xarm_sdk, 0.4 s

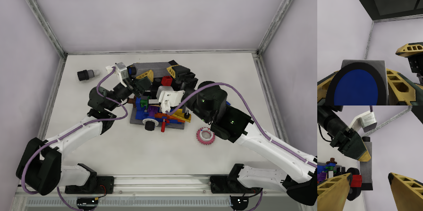R 257 -21 400, 74 66 -12, 38 -27 88, 73. L 318 47 381, 54 -76 35, -84 -50 22, 42. Camera -159 -4 966, 49 2 -87, 0 -100 -2
right.set_servo_cartesian([257.2, -21.0, 400.0, 97.9, -26.9, 127.8])
right.set_gripper_position(663)
left.set_servo_cartesian([318.1, 47.1, 380.8, 32.4, -65.5, 90.6])
left.set_gripper_position(384)

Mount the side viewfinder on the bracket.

right.set_servo_cartesian([270.8, -13.5, 385.2, 97.4, -26.5, 126.0])
right.set_gripper_position(673)
left.set_gripper_position(0)
